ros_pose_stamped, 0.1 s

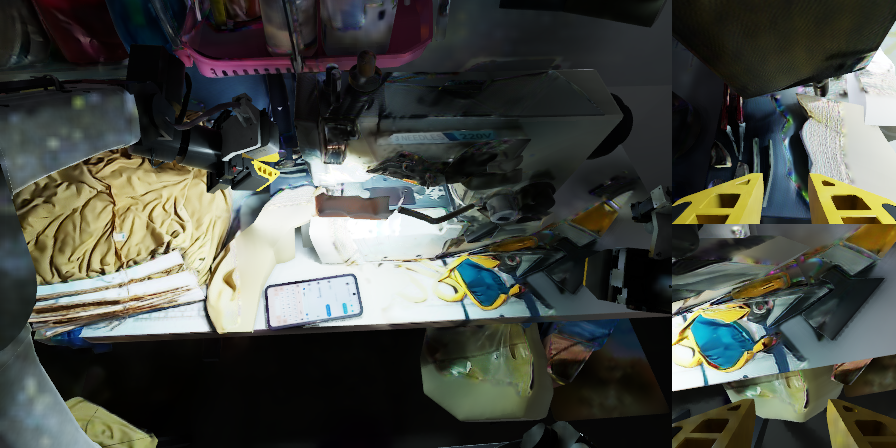R 219 -381 193, 49 -9 -87, -17 -99 0, 37. L 425 64 180, 16 -79 -59, -97 -3 -23, 22. Camera 57 2 639, 49 -6 -87, -7 -100 3
right_pose: {position: {x: 0.2195, y: -0.3809, z: 0.1930}, orientation: {x: 0.963, y: -0.082, z: 0.257, w: 0.024}}
right_gripper: {position: 0.0367}
left_pose: {position: {x: 0.4255, y: 0.0637, z: 0.1800}, orientation: {x: 0.605, y: -0.656, z: 0.387, w: 0.233}}
left_gripper: {position: 0.0219}

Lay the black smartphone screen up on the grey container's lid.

right_pose: {position: {x: 0.2194, y: -0.3807, z: 0.1928}, orientation: {x: 0.963, y: -0.082, z: 0.257, w: 0.024}}
right_gripper: {position: 0.0374}
left_pose: {position: {x: 0.3804, y: 0.0670, z: 0.1656}, orientation: {x: 0.638, y: -0.641, z: 0.360, w: 0.228}}
